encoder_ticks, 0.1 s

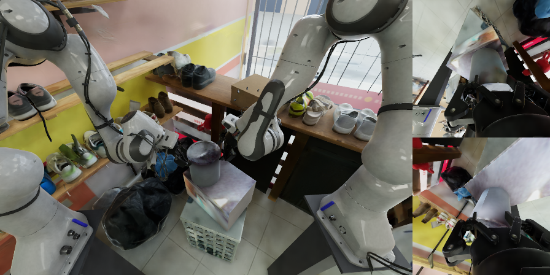R joints 17 35 29 -149 8 208 -69, 339 -84 -17, 22 43 -88, -96 -7 -27, 82. L joints -3 43 -42 -149 -10 208 55, 314 73 -24, 13 -51 -85, 97 23 1, 82. Camera -235 0 624, 73 -3 -69, -6 -100 -2
2243,2443,2373,352,2136,4410,1260,82,2019,2532,1574,347,1938,4419,2672,82

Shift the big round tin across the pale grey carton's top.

2243,2443,2378,354,2138,4405,1266,83,2025,2532,1573,346,1942,4416,2673,83
